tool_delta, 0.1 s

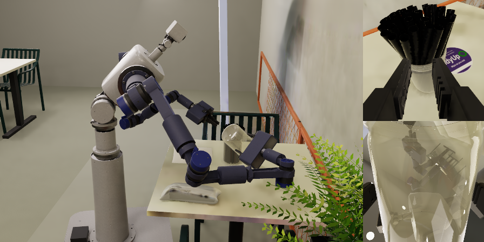R 267 659 1529, -42 11 90, -59 72 -36, 80. L 182 716 1926, 77 42 -47, -57 13 -81, 17. Base. Camera 912, 0 34 94, 100 0 0

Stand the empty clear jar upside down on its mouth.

R499499502500500498496 L501498499500500500500 B500500500
